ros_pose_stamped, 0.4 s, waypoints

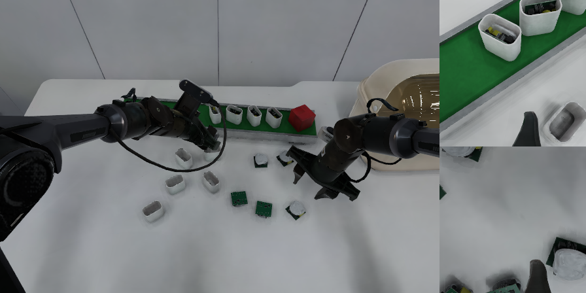R 295 -178 81, 6 13 -99, -61 -78 -14, 51. L 426 69 130, 50 -42 -76, -65 -76 0, 61. Camera -13 33 677, 58 0 -82, -1 -100 0
right_pose: {position: {x: 0.2953, y: -0.1782, z: 0.0807}, orientation: {x: -0.943, y: 0.325, z: -0.006, w: 0.071}}
right_gripper: {position: 0.0512}
left_pose: {position: {x: 0.4262, y: 0.0690, z: 0.1305}, orientation: {x: 0.881, y: -0.323, z: 0.325, w: 0.118}}
left_gripper: {position: 0.0611}

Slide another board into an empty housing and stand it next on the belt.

right_pose: {position: {x: 0.2898, y: -0.1812, z: 0.0785}, orientation: {x: -0.915, y: 0.395, z: 0.062, w: 0.057}}
right_gripper: {position: 0.0527}
left_pose: {position: {x: 0.3768, y: 0.0725, z: 0.1312}, orientation: {x: 0.881, y: -0.256, z: 0.390, w: 0.084}}
left_gripper: {position: 0.0619}
